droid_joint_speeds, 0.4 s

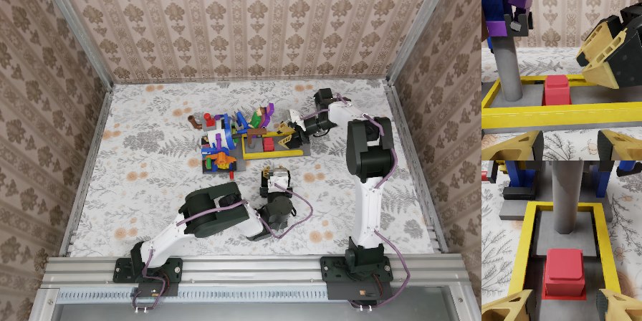R joints 6 131 95 -48 -61 -85, 427 -113 66, -5 87 -49, 100 7 3, 39. L joints -70 136 62 72 -71 -3, 299 -83 65, 100 -1 -4, -1 -100 2, 35. Camera -158 1 948, 49 3 -87, 0 -100 -3

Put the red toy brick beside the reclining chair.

[-0.14, -0.17, -0.04, -0.37, 0.15, -0.26, 0.66, 0.00, 0.00, 0.00, 0.00, 0.00, 0.00, 0.63]
